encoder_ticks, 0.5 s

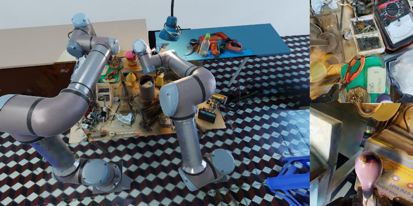R joints 109 -52 78 -146 -112 -13, 769 1 166, 57 -20 -80, -31 85 -43, 20. L joints 79 -76 84 -105 -90 4, 637 305 269, 12 -3 -99, 26 97 0, 87. Camera -118 30 1006, 50 -3 -86, -8 -100 -1
3288,1452,2937,386,778,1905,20,2944,1181,3004,855,1020,2099,87

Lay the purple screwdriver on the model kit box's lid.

3286,1463,2941,371,779,1903,0,2944,1181,3004,855,1020,2099,88
